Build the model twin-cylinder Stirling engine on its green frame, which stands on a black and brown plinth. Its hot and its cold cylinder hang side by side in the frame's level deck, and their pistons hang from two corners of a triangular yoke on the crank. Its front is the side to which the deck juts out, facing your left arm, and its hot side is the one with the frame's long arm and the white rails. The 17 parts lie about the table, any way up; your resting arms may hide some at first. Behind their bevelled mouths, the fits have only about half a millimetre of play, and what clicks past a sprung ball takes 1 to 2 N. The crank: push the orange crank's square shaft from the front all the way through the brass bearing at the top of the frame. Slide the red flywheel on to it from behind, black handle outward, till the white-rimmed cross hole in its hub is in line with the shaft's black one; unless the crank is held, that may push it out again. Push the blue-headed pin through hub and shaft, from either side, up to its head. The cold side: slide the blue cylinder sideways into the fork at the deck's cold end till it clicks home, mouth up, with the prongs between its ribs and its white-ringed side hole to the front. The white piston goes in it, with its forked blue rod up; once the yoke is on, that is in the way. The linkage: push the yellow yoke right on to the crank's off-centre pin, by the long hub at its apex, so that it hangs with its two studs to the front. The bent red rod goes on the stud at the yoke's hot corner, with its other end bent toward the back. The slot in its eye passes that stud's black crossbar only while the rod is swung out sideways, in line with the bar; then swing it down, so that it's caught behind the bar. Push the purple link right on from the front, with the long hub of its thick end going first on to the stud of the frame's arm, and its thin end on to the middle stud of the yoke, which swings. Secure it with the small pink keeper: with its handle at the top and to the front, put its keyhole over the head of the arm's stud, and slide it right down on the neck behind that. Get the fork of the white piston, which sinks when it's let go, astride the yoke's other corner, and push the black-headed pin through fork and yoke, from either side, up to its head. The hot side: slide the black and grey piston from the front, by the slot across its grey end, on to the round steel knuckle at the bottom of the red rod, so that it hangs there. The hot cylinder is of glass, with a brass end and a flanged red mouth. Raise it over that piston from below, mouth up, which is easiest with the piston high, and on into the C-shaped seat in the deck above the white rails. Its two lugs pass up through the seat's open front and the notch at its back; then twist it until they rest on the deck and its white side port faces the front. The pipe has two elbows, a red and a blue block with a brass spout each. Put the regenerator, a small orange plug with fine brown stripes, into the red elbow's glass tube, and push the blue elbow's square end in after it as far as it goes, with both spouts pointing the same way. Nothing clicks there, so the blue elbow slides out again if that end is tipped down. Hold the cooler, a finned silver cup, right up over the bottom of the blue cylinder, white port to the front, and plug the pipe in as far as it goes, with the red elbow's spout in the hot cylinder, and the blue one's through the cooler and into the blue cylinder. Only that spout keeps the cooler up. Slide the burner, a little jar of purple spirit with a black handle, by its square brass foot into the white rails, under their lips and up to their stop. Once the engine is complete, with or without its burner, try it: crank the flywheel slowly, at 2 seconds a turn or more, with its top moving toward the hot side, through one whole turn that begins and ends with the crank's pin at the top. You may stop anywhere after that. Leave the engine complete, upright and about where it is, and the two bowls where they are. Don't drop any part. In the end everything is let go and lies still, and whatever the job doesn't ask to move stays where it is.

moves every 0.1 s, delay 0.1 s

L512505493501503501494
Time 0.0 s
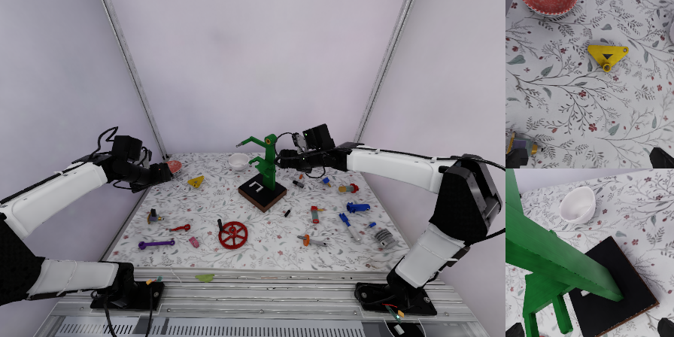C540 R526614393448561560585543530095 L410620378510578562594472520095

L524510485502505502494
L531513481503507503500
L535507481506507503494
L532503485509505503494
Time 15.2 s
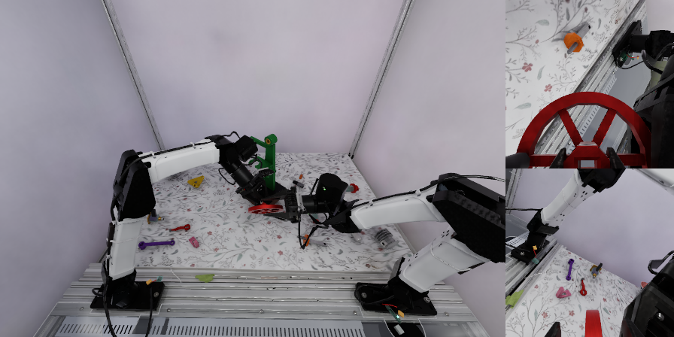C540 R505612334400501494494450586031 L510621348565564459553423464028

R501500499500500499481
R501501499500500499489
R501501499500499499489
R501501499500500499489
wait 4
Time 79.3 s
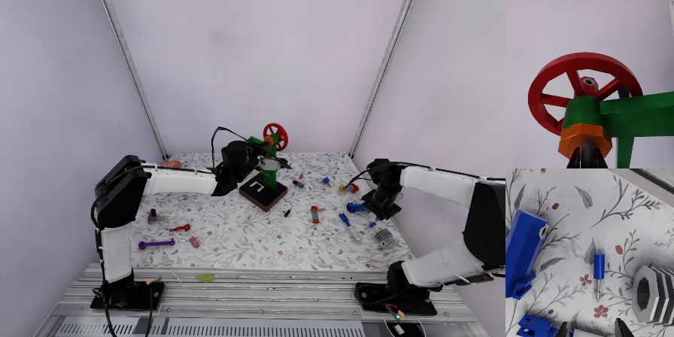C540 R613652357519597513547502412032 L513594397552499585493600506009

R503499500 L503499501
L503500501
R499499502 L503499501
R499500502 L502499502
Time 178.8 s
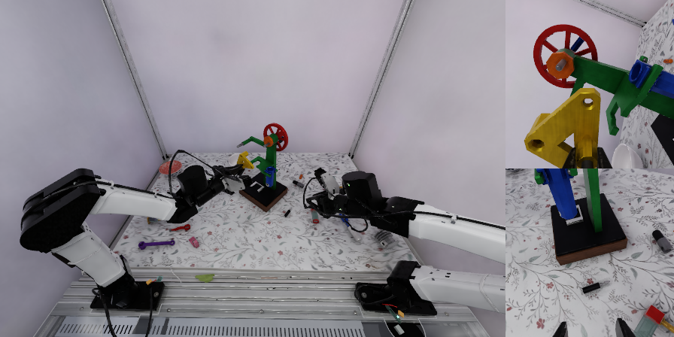C540 R548627358449557565583510556034 L488605378568500574525594476014

R519527499476496494500 L499499502502502505490
R526529502472497492505 L502498498501503502490
R529530502470497492505 L502497499
R529530497468496492500 L501497499
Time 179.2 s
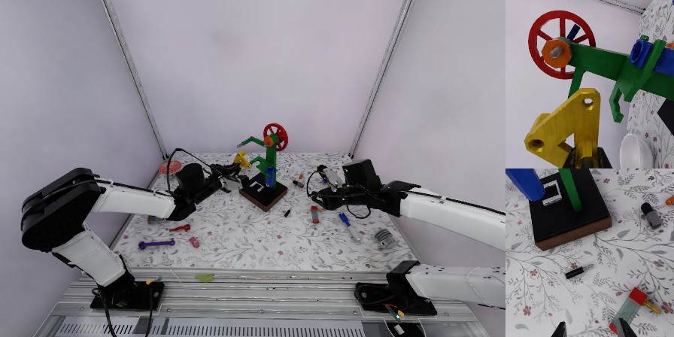C540 R555631363454571554585516551037 L487606380567502574520596479014

R530530493467496493500 L500497500
R532528490467496493500 L500496500
R533526487467496494500 L499495501
R534525485466497494500 L499494501
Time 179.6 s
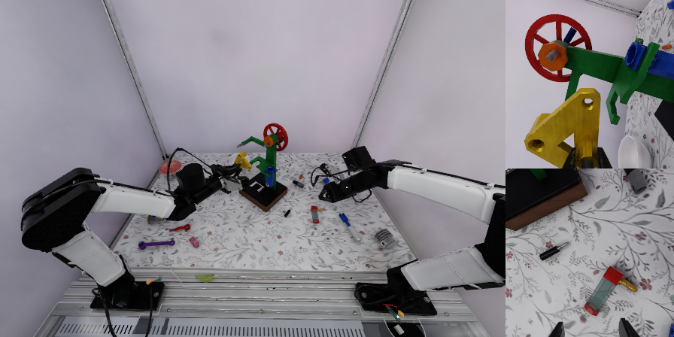C540 R564637367461585534587522545038 L487607380568503573519596478014

R535523483466497494500 L499494501
R537522481465498495500 L499495500
R539521479465498495500 L499496500
R539519477466498496500 L499497500
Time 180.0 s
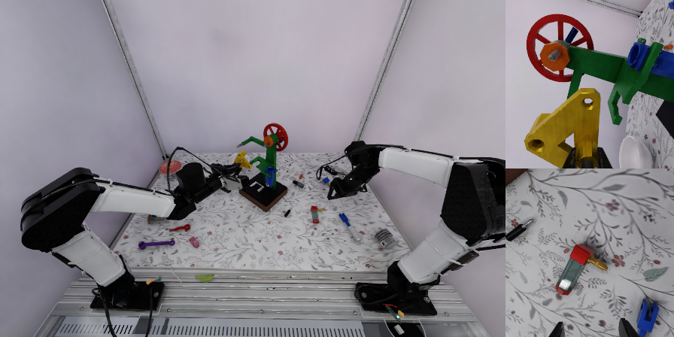C540 R575642370468594512589526537039 L487606380568503573519596479014

R535516475468498496500
R530512473471498496500
R526509473474498496500
R522507474477498497500
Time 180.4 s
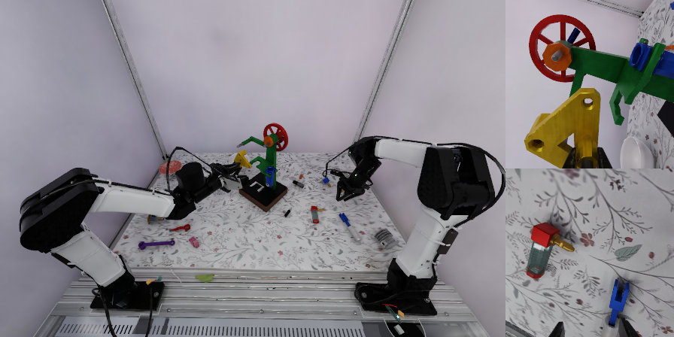C540 R585647371472596491591529531039 L487606380568502573520596479014

R520506475480499498500
R517505476482499498500
R514504477483499499500
R513503479484499499500
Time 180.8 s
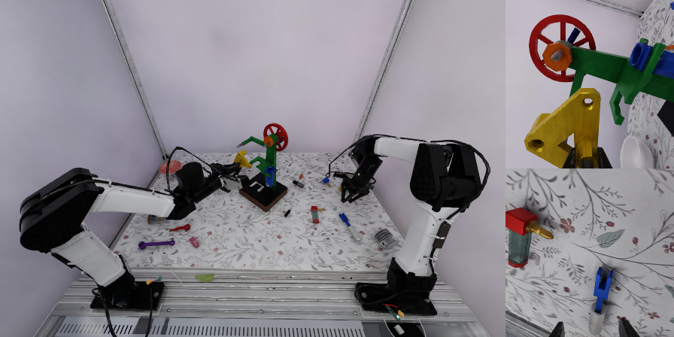C540 R591648370475595482591530528039 L487606380568502573520596479014

R512503480484500499500
R513503479484500499500
R510502479486500500500
R507501479487500500500
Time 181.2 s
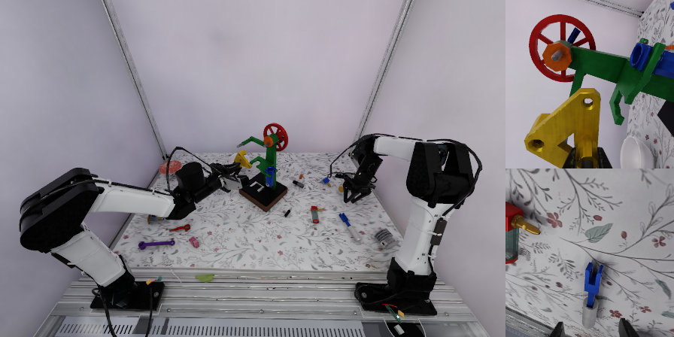C540 R594649370477594477592529526039 L487606380568502573520596479014

R504500479488500501500
R503500480489500501500
R503501481489500501500
R503501481489500501500
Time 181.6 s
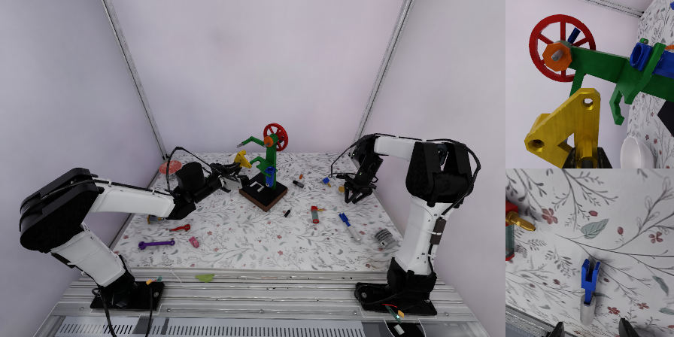C540 R594649370477594475592529526039 L487606380568502573520596479014

R502500482490500501500
R501499486493500501500
R500497490496500501500
R500498494
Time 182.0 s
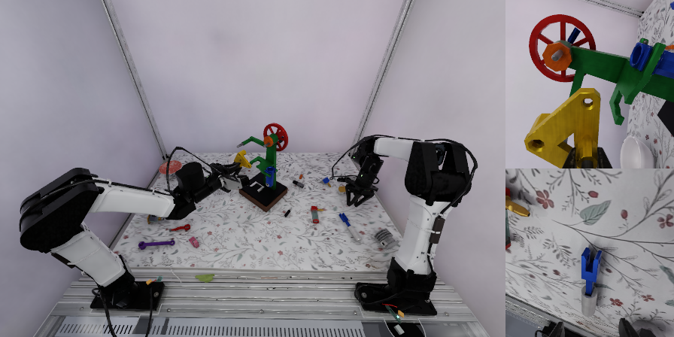C540 R595650366476592468592532523039 L487606380568502573520596479014

R499499497
hold
hold
hold
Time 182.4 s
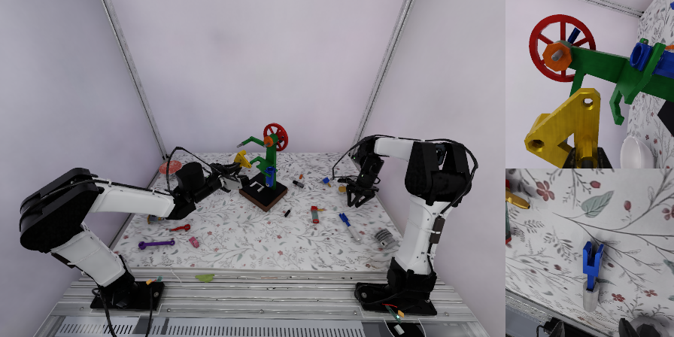C540 R595649365476591466592532523039 L487606380568502573520596479014

R496509497501501493500
R493518495503502485500
R490527493504503479500
R489527496507504476500
R494518504509504481500
R500517507510506484500
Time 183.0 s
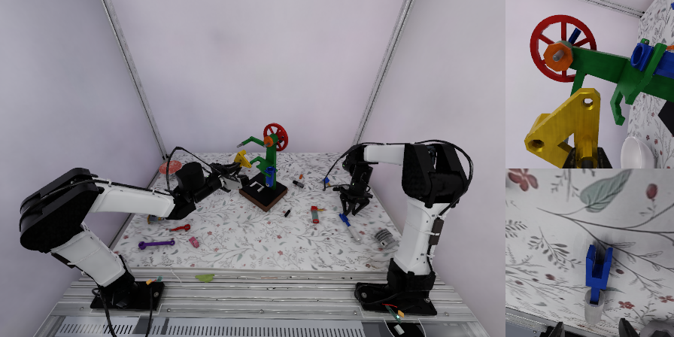C540 R592657360491593464595519523039 L487605380568502573520596479014

R501515508509505487500
R501516505508505488500
R500511505507503491500
R499510505507502494500
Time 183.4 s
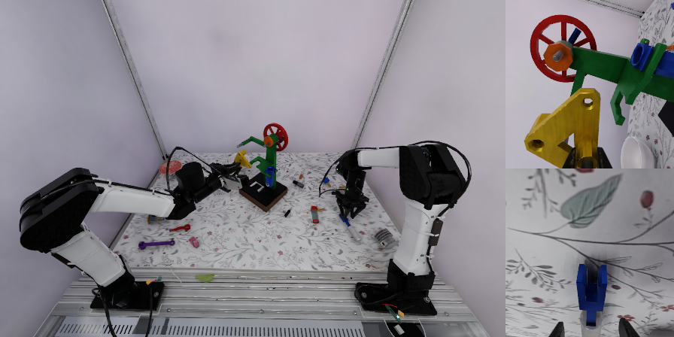C540 R592662359500595468598507521039 L487605380568502573520596479014

R501509505506502496500
R501509503505502497500
R500509503505501497500
R500510502504501497500
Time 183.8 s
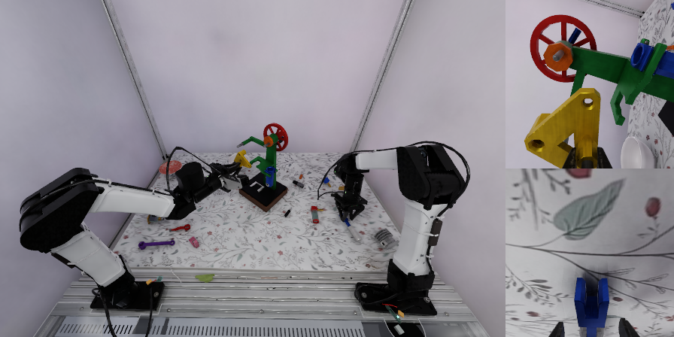C540 R592665359502595469598504520039 L487605380568502573520596479014

R500509503504501497500
R500506504504500498500
R499504503504500498500
R499504502503500498500
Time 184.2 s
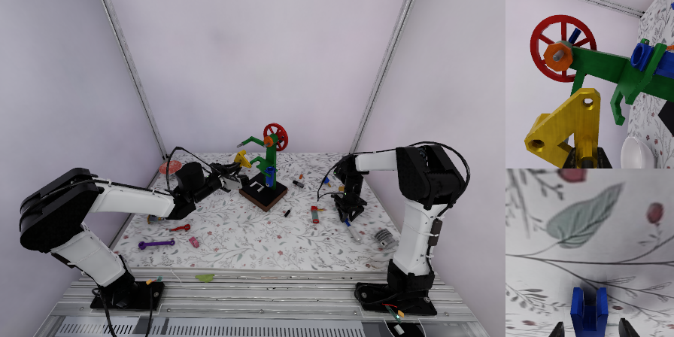C540 R592666359502595470598504520039 L487605380568502573520596479014

R499503502503500498500
R499502502503500498500
R499502502503500498500
R500500502
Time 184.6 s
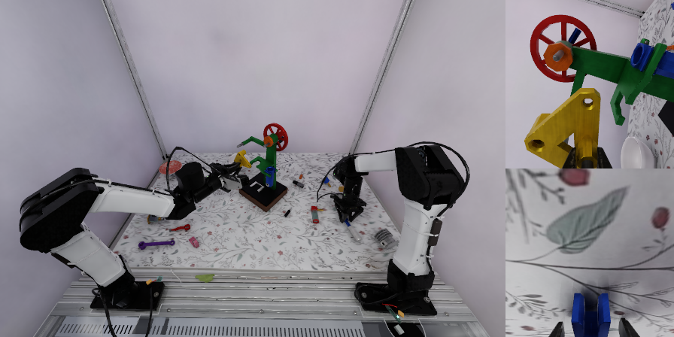C540 R592667359503596471598503520039 L487605380568502573520596479014

R500499503
R501497503
R500498501
hold
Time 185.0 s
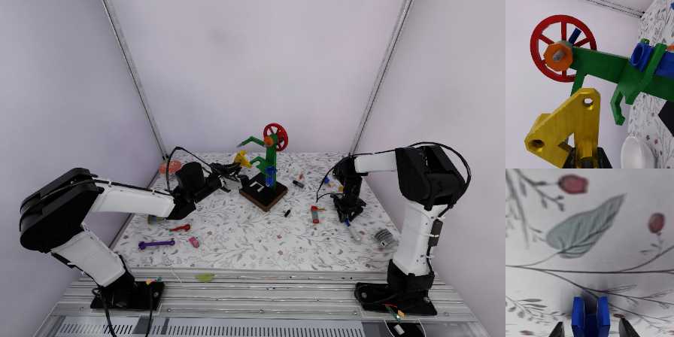C540 R592668360504596473598501520039 L487605380568502573520596479014

hold
R500500499499500500461
R500500499499500500461
R500500499499500500478
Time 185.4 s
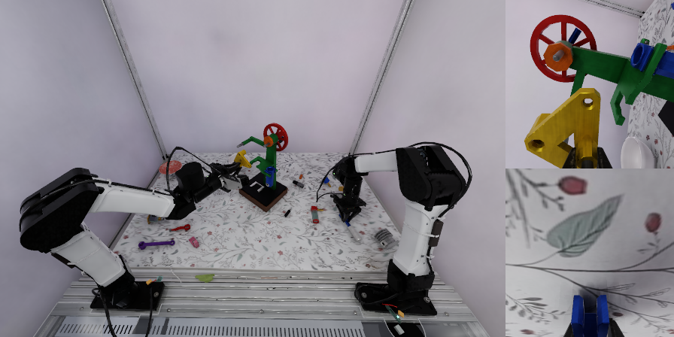C540 R592667360504596473598501520020 L487605380568502573520596479014

R500500499499500500483
R500500499499500500483
R500500499499500500483
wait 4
R500491500
R500483500
R488470505506498503490
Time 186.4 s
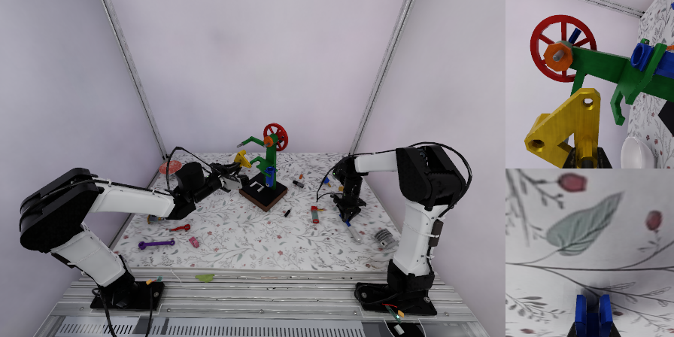C540 R592667360505596473598501520018 L487605380568502573520596479014

R477460512513496507490
R465451516520494510490
R458447519523494513490
R455447520523494515490
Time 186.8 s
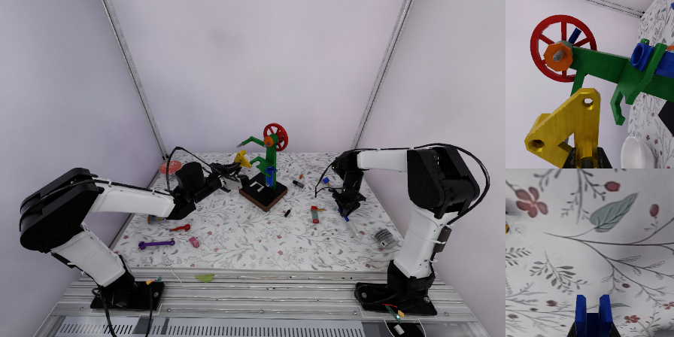C540 R586657361503599483597502525018 L487605380568502573520596479014

R453448522523494516490
R453447524523493516490
R452444525524493516490
R451441527526493517490
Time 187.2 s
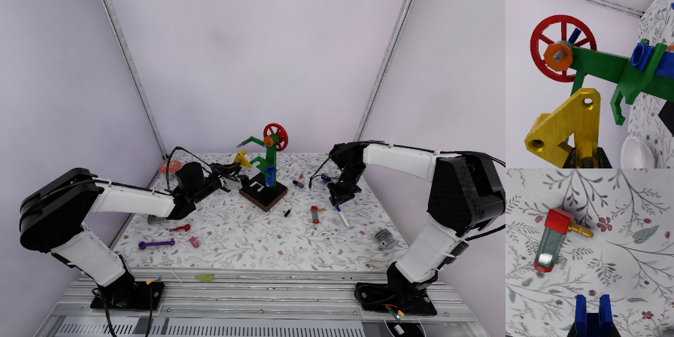C540 R575643364492600501594507534018 L487605380568502573520596479014

R450439528527493518490
R449438529528493519490
R448436531528493519490
R447435532529493519490
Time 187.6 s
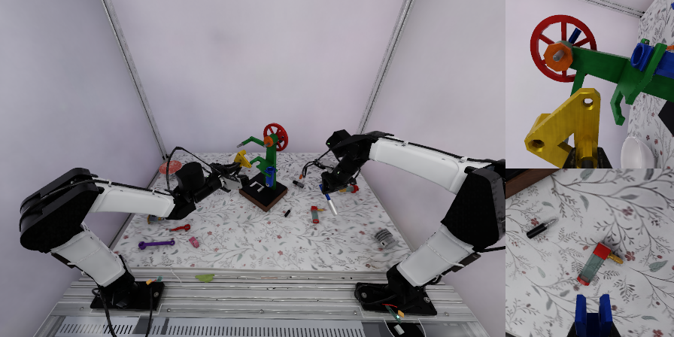C540 R562629367480596520590510543018 L487605380568502573520596479014

R447433532530493519490
R447433532531492520490
R460445528525495517490
R460443529526494517490
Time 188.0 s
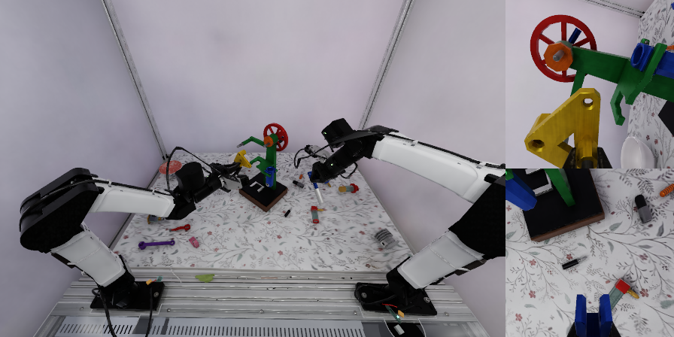C540 R550617372468588536585510552018 L487605380568502573520596479014

R457441530527494518490
R450435531531492520490
R458441527527493518490
R458439528529493519490
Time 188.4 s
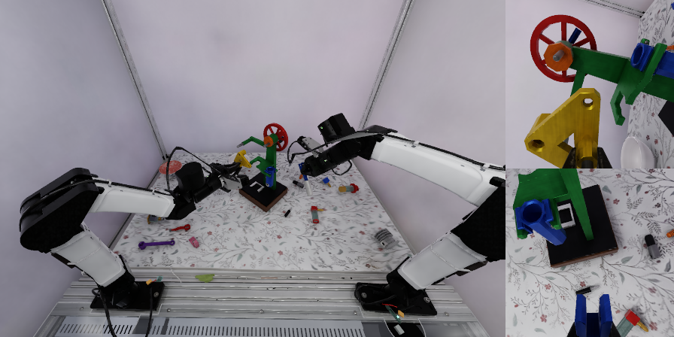C540 R540610375458579545581510558018 L487605380568502573520596479014

R457438527530493520490
R451439527533492521490
R450444525532491520490
R460454522528493517490
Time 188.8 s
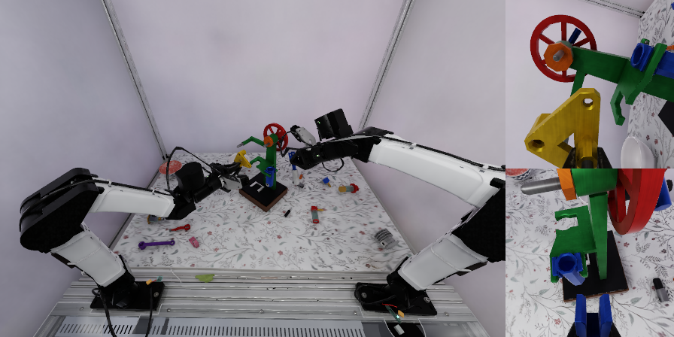C540 R530601380447564556576508564018 L487605380568502573520596479014

R467459521525494516490
R470465520523494514490
R471471518521494513490
R473475516520494511490
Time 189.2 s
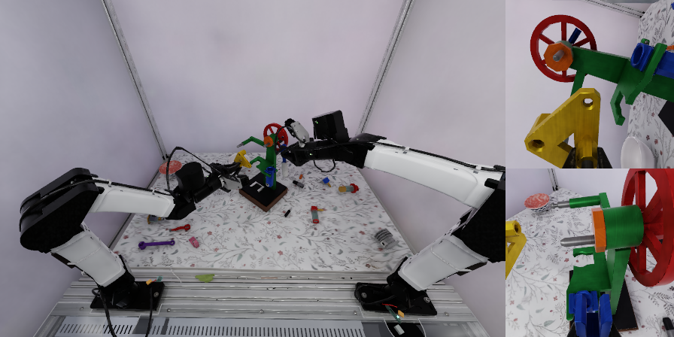C540 R522595383439549562573505568018 L487605380568502573520596479014

R475476514518495511490
R480476512516495509490
R481475510516496509490
R482477510515496509490
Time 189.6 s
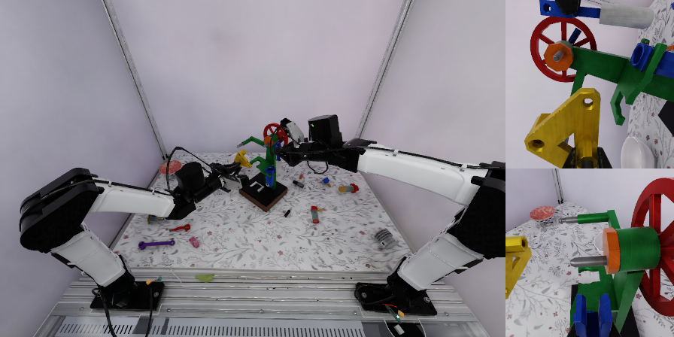C540 R518595385435542563571503570018 L487605380568502573520596479014

R481479509515495509490
R482481510515495509490
R485481509514496508490
R487480507513496508490
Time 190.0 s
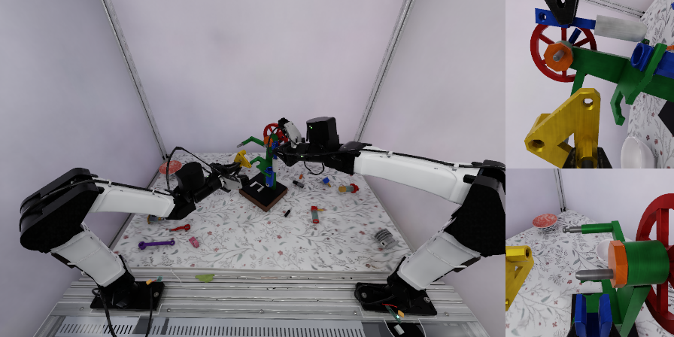C540 R515595387433537564570502571018 L487605380568502573520596479014

R489479505512496507490
R490480505511497506490
R490481504510497506490
R491482504509497506490
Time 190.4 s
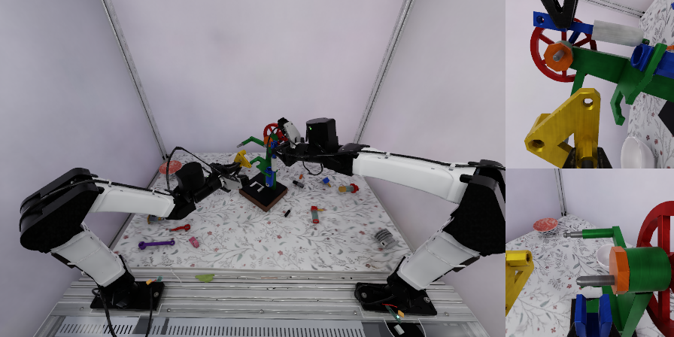C540 R514594387432535565569501572018 L487605380568502573520596479014

R491482504509497506490
R494483504508498505490
R495484503507499505490
R497485502505499504490
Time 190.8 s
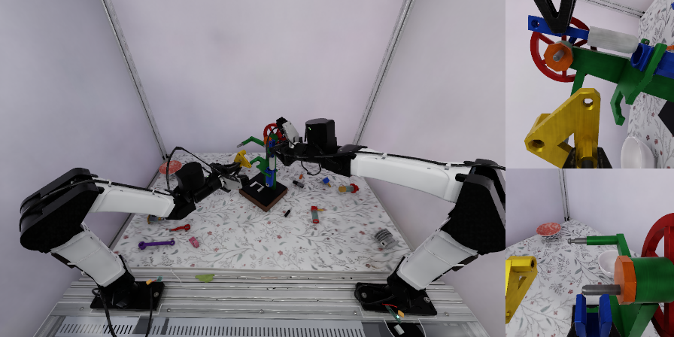C540 R513593388430531565568499574018 L487605380568502573520596479014

R499489502504500503490
R500493501
R501496501
hold
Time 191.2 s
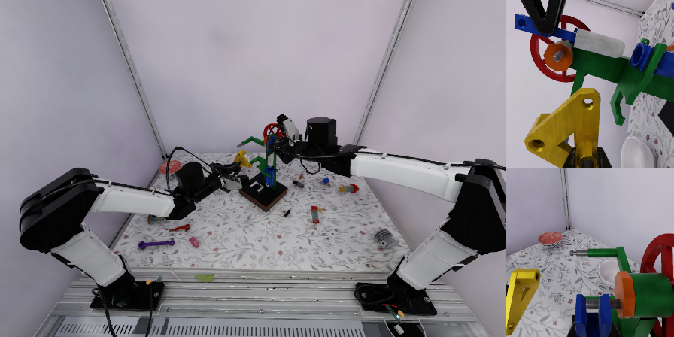C540 R512589388429526565567498574018 L487605380568502573520596479014

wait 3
R501504500
R501508500501501500490
R501512500
R501512500
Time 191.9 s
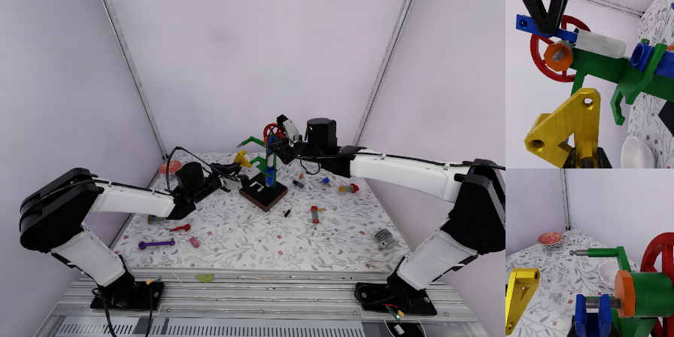C540 R512591388429526565567498574018 L487605380568502573520596479014

R501507501
R500504501503501502490
R500504501
R500506501
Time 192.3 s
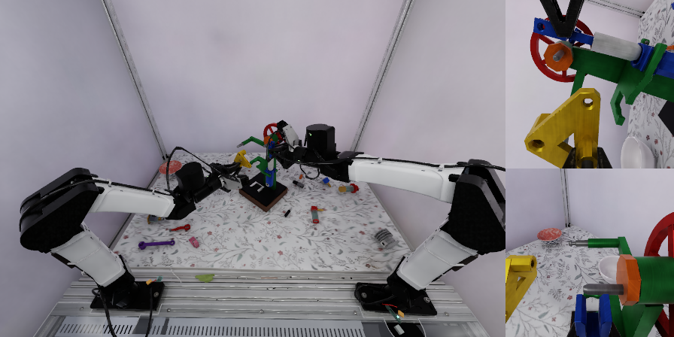C540 R512595388429526565567498574018 L487605380568502573520596479014

R500505501501501500490
R500507501
R500509501
R500512501
